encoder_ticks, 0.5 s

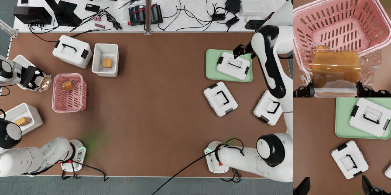R joints -6 0 7 -89 -1 85 2, 528 -516 477, -7 -1 -100, 0 -100 1, 89. L joints 38 3 -13 -123 -14 111 143, 450 693 227, -13 -32 -94, -94 34 1, 68. Camera 142 -3 1302, 19 0 -98, 1 -100 0
1984,2043,2125,1038,2042,3010,2072,89,2482,2081,1905,647,1893,3312,3670,68

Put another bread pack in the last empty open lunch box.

1984,2043,2125,1038,2042,3010,2072,89,2499,2131,1942,695,1903,3416,3446,67
